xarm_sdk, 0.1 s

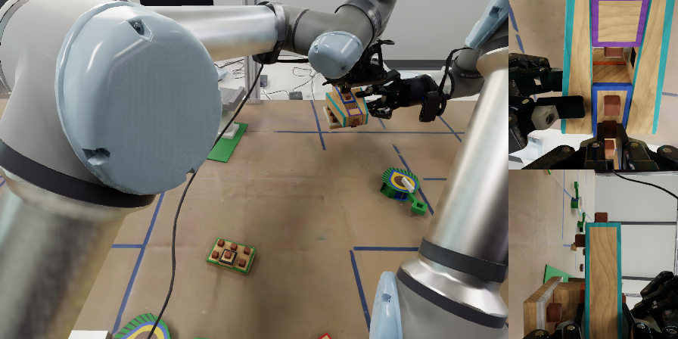R 618 -296 218, -10 98 -14, -5 14 99, 35. L 641 -258 246, 51 -11 -85, -4 99 -15, 13. Camera -67 -31 587, 74 2 -67, 2 -100 -1
right.set_servo_cartesian([617.9, -296.3, 218.4, 98.3, 1.9, -174.0])
right.set_gripper_position(336)
left.set_servo_cartesian([641.1, -257.5, 245.5, -170.0, 29.8, -172.7])
left.set_gripper_position(129)

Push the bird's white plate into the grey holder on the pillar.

right.set_servo_cartesian([617.8, -296.3, 218.3, 98.4, 2.1, -174.0])
right.set_gripper_position(427)
left.set_servo_cartesian([641.1, -257.5, 245.5, -169.9, 29.8, -172.7])
left.set_gripper_position(5)
